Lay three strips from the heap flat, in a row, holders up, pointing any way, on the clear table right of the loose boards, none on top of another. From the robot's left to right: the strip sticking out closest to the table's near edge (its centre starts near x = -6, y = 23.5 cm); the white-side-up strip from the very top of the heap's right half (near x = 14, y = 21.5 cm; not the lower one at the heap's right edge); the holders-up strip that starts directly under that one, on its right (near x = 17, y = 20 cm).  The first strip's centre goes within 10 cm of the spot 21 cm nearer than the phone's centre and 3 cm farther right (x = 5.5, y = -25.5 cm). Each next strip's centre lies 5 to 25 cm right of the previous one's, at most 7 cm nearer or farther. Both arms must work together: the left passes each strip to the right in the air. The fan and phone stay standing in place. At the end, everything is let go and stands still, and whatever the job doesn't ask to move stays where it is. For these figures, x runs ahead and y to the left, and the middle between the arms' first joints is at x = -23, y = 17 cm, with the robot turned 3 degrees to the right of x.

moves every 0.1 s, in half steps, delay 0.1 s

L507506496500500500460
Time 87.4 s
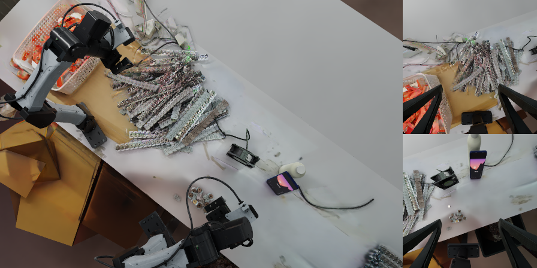C581 R524758226535590526557501418098 L434756359540588524555498416098

L514512492501498502460
L534528478502496503462
L548542468504492502483
L553544467505488501491
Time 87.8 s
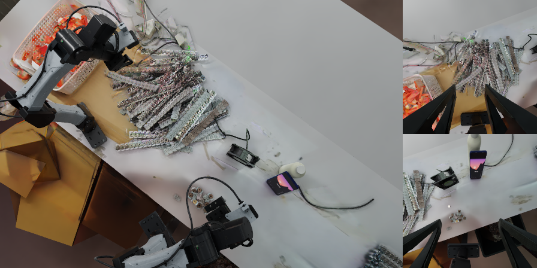C581 R524758226535590526557501418098 L439761355538589523552499415043

L551540473509482499500
L554534478511478499500
L556538477511478499500
L559544478509476499500
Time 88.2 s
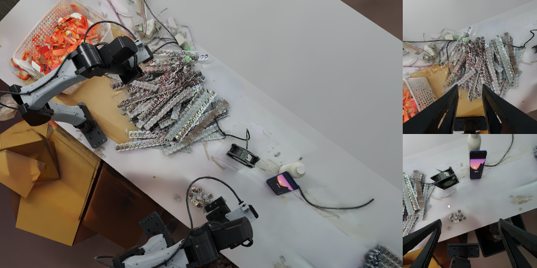C581 R524758226535590526557501418098 L448768348536589526554503416043

L561552481508476502500
L563554480508476502500
L562552479508478502500
L561550477510478501500
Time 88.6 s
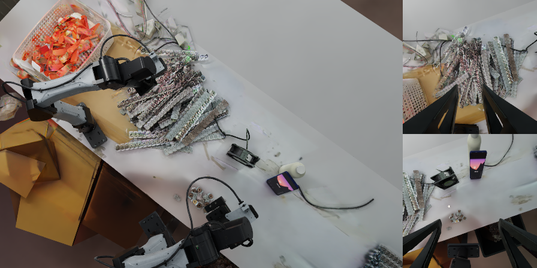C581 R524758226535590526557501418098 L458776342532590531559506420043

L558552476511478503500
L557554474509478504500
L557554474509478504500
L558550476511480503500
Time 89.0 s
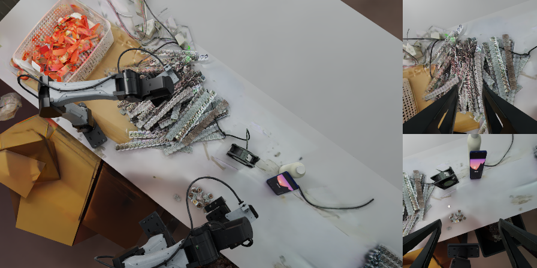C581 R524758226535590526557501418098 L468786335526590535563511423042

L561542474512480500500
L566536474511482499500
L564536475511482499500
L561540474511482499500
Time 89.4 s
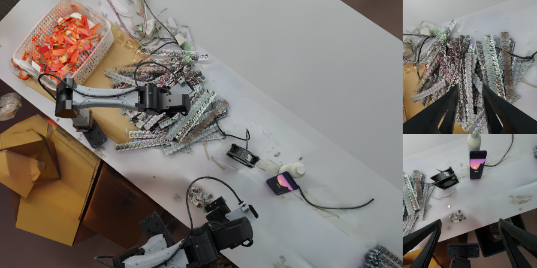C581 R524758226535590526557501418098 L478794329522589539567515427042

L555542475510482501500
L547536478510484501500
L537528484510486501500
L521526493511488503500
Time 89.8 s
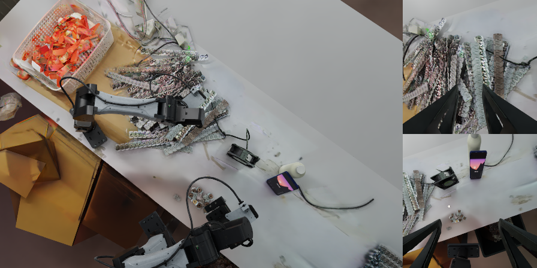C581 R524758226535590526557501418098 L487802324520589542571516431042

L511524499509488504500
L505524501509490504500
L504522502509492504500
L505518501509494504500
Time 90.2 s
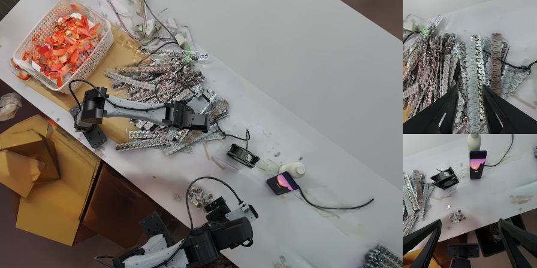C581 R524758226535590526557501418098 L489806323518588544573518434042

L504512502506494503500
L502512503506496503500
L499514505506496503500
L498518504507496505500
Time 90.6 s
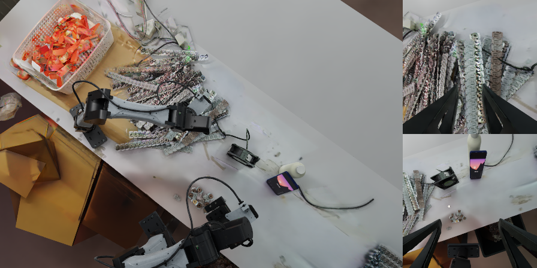C581 R524758226535590526557501418098 L490807322517588544574518435042

L496520505507496505500
L493518504508496507500
L491512505507498505500
L490510506507498505500
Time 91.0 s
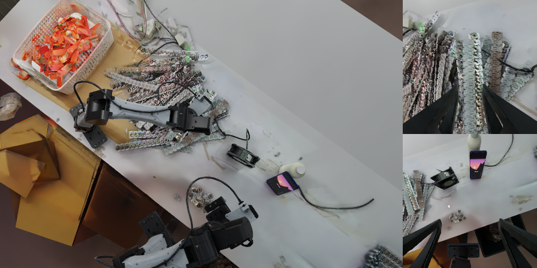C581 R524758226535590526557501418098 L491809322517588545575518436042

L490510506507498505500
L488510507507498508500
L489508504507498508500
L490508503504498507500
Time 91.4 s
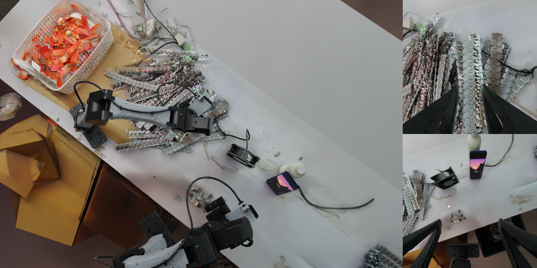C581 R524758226535590526557501418098 L491809322517587547575519437042

L492506502
L494500501
L497498502
hold
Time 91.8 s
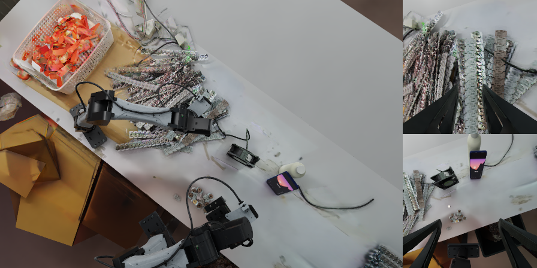C581 R524758226535590526557501418098 L490810323514587548575522438042

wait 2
L503496501
L503496501
L503496501
L504496500
L504496500
hold
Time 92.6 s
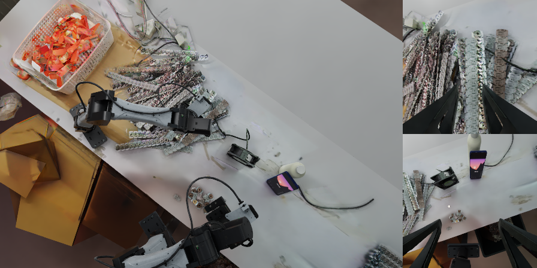C581 R524758226535590526557501418098 L490810323514587548575522438042

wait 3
L497508499
L497516499499500503500
L496530500501500506500
L493540500501500509500
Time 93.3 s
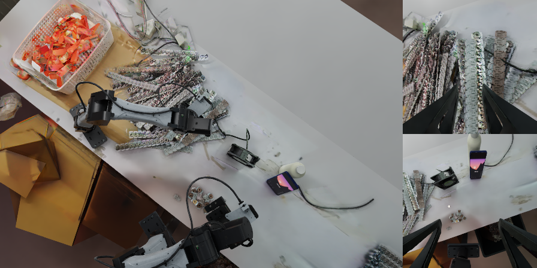C581 R524758226535590526557501418098 L490810323514587548575522438042

L493538500500500507500
L494536501500500507500
L493532500501500506500
L493532500501500506500
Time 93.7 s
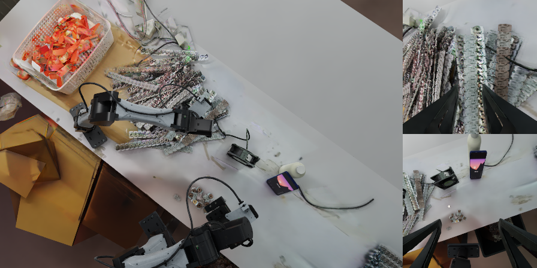C581 R524758226535590526557501418098 L490814323511587548574525438042

L493532500501500506500
L491530501501500506500
L491532501501500506500
L491532501500500507500
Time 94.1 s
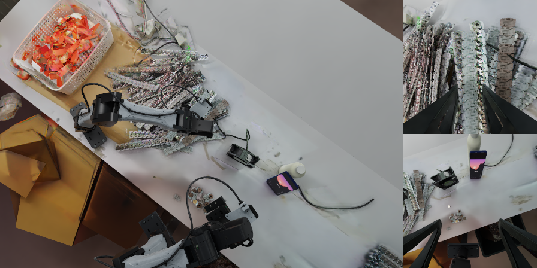C581 R524758226535590526557501418098 L489817323509587548574527438042

L491530501500500507500
L491524501
L493518500
L493514500
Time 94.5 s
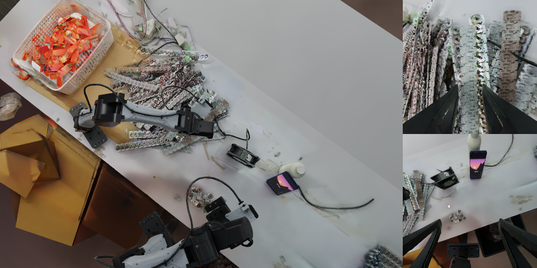C581 R524758226535590526557501418098 L489819323507587548573528438042

L493514500
L493514500
L493514500
L495512499
L497510499
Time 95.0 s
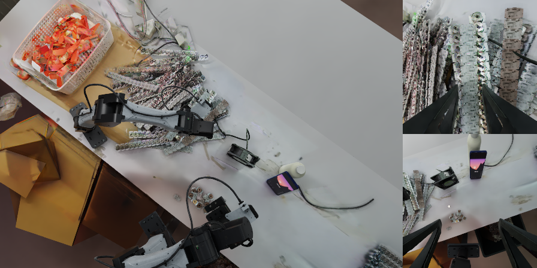C581 R524758226535590526557501418098 L488820323507587549573529438042

L499506498
hold
hold
hold
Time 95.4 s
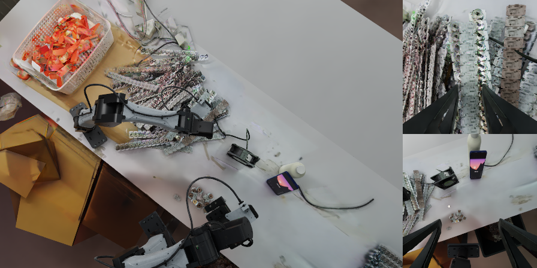C581 R524758226535590526557501418098 L488821323507587549573529438042

hold
R498502504504500502470 L499500498500500500460
R495504507507500505470 L499500498500500500460
R488508519513498511484 L500500500500500500472
R480512530522498518500 L498500501500500500472
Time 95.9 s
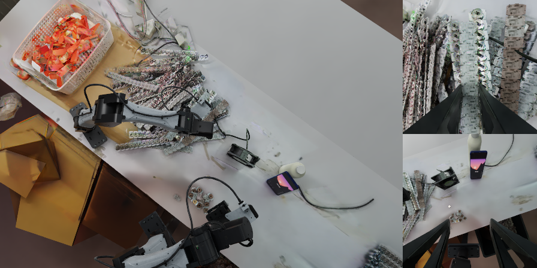C581 R524758227534590528558503418069 L488821323507587548573529438029

R473516538528498521500 L500498500500500500472
R470518540533498525500 L500496500
R469516543534500527500 L502482499500500496490
R470508545536500523500 L504470500499500491490
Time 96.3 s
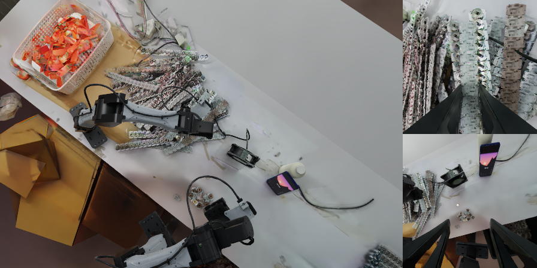C581 R520762231524589538557519420069 L488821323507587548573529438029

R470506547536500523500 L506452499496502484490
R469506546538498522500 L509434495489502476490
R469502546538498522500 L511420491478502466490
R469500546540498521500 L517410486471504457490
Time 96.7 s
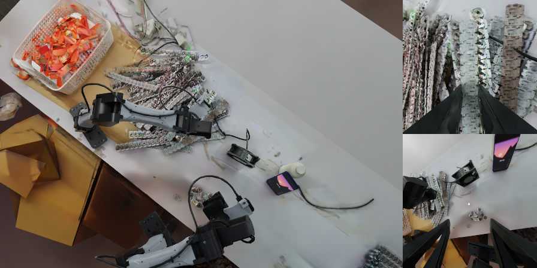C581 R516766237513585551553537424069 L487818321511589545573523436029

R470498547540500521500 L520414486464504454490
R470498547540500521500 L523420487461504451490
R470496547541500523500 L529426481459506452490
R470494547541498523500 L530426476458508450490
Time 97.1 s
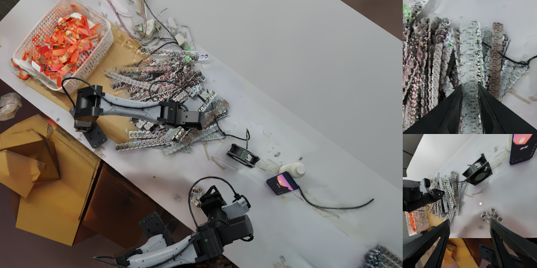C581 R512768242504577563547555431069 L487810320526592529575499434029

R468494548541498523500 L534426471457508449490
R468494548540496521500 L536424466456510447490
R470492547540496521500 L541422463456508447490
R469490550541496520500 L543422459457508444490
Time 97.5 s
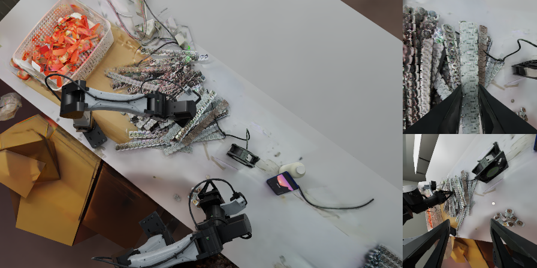C581 R509771248496567574538570440069 L488805316543590509571472436029

R469490550541496520500 L545420458456506442490
R468490548542496522500 L543418459456506442490
R470486547541496520500 L546410460455506441490
R472486548541496520500 L549404461454506439490
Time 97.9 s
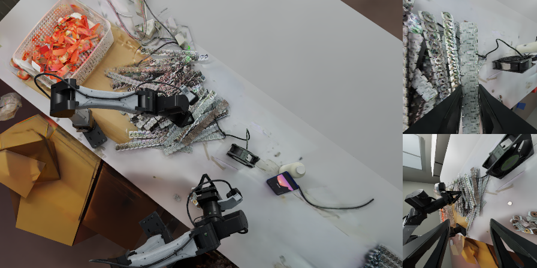C581 R504774254489553584529582451069 L490802311558581490564448443029

R472484548541496520500 L546402460454506439490
R473482545541496520500 L546398460455506438490
R473480545541496520500 L543394459455506438490
R475478544541496520500 L544388461454506436490
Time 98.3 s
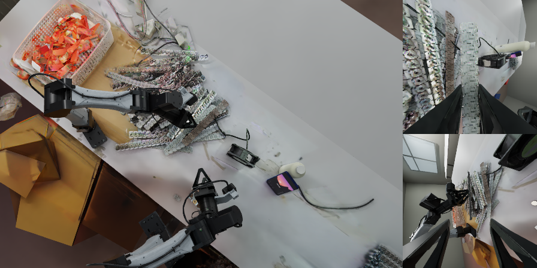C581 R500777260484538591518592465069 L493799305571566474553427457029

R476476546543494519500 L543384462453506435490
R479474544542496517500 L539380464455506434490
R479472544543496515500 L537376465454506432490
R481466543545496514500 L535372464456506431490
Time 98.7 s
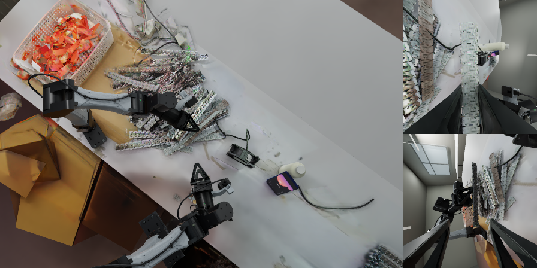C581 R495781266480522596503598479069 L496795300581545462538411475029

R480458546542496508500 L535374464457506433490
R482458549538496506500 L530384464459508436490
R480454553530498499500 L522400469467508447490
R485456550524502493500 L513408474477508456490
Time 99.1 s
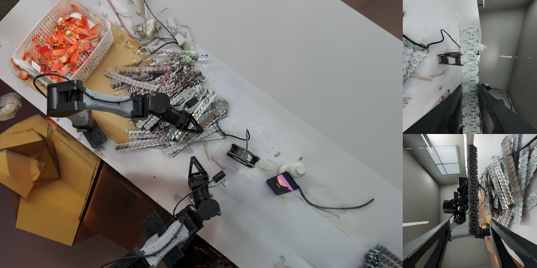C581 R491782273476507597494599491069 L501788297588520457519402493029

R489458545517506490500 L507412480484506461490
R496470537512506493500 L504422484490506467490
R502478531509506495500 L501438486493506472490
R504480528508506493500 L499448487496506477490
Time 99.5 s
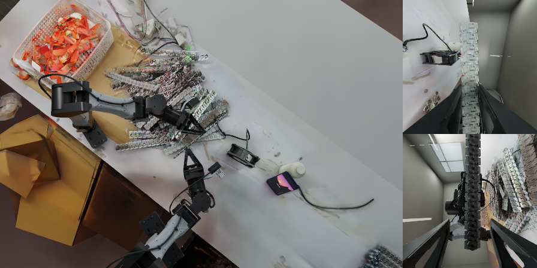C581 R487779279475503597495600495069 L502783295589509456510401499029

R504478528508506493500 L498454488498506480490
R503474526509504492500 L498456488499506482490
R503474526509504492500 L498456488499506482490
R504476523508504493500 L499460489500504484490
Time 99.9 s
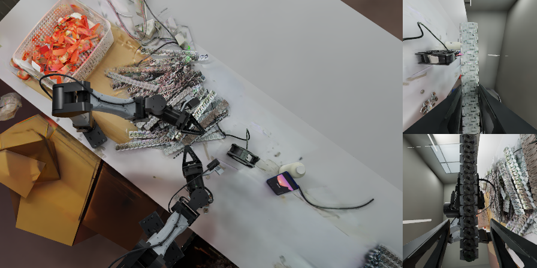C581 R487780282476503597495600495069 L502781294589506455507400500029

R504476519508504493500 L499468494499502487490
R504476516508502493500 L499476498499500491490
R505478513508502493500 L500484500
R504478511508502493500 L500490500
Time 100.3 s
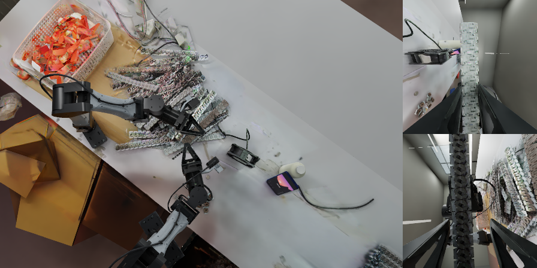C581 R486780283477503597495600495069 L502778294589501454502400501029

R505476509508502493500 L500492500
R505476509508502493500 L500494500
R505476509508500493500 L501494502
R505476509508500493500 L499494503
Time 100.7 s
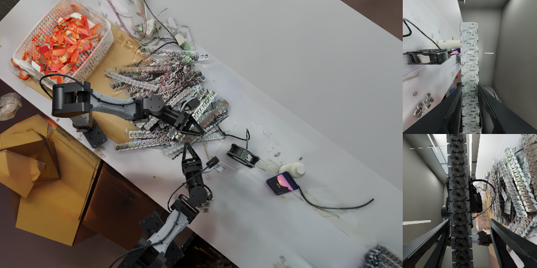C581 R487779283478503597495600496069 L502778293588501453502400501029

R504480507508500493500 L499494503
R500488504504500495500 L499496503
hold
hold
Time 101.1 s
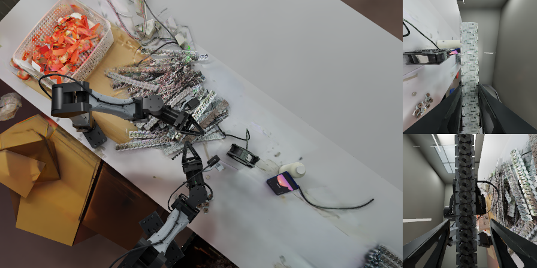C581 R487777284478501597498600499069 L502776293589500453501400501029

hold
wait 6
R500498500500500500460
R500494500500500500460
R500494500500500500460
